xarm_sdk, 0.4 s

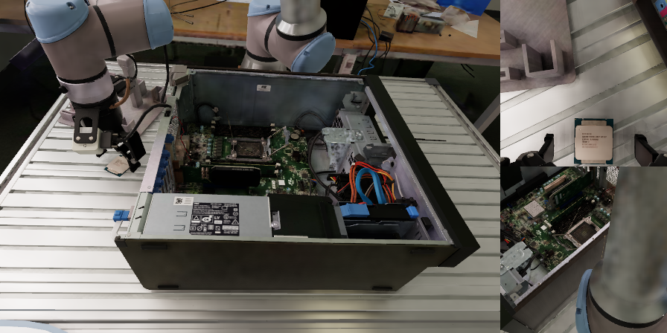R 381 -335 16, 0 -1 -100, 44 90 0, 87. Camera 821 -85 496, -67 6 -74, 1 100 7
arm.set_servo_cartesian([381.0, -335.2, 15.5, -179.7, 0.1, 154.2])
arm.set_gripper_position(848)

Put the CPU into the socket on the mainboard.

arm.set_servo_cartesian([381.5, -334.8, 12.2, -180.2, -0.1, 153.6])
arm.set_gripper_position(462)
